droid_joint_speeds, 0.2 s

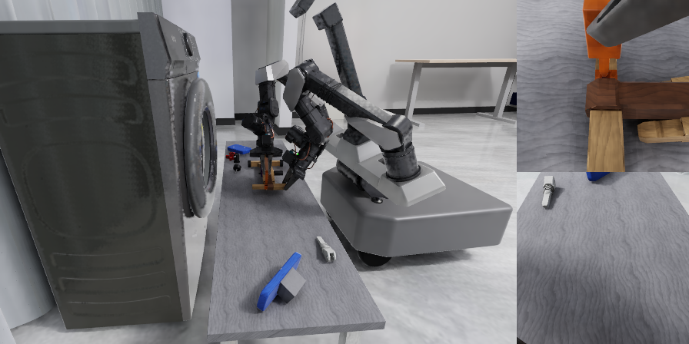R joints 47 134 -76 -16 12 -43, 300 85 385, 7 66 -75, 100 -9 1, 8. L joints -53 135 -26 -64 35 -32, 229 91 333, 51 -11 -85, -9 -99 7, 32. Camera 451 1023 770, -12 -92 -37, -99 13 -1

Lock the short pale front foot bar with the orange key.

[0.00, 0.00, 0.00, 0.00, 0.00, 0.00, 1.00, 0.03, 0.05, -0.04, -0.02, -0.02, 0.03, 0.64]
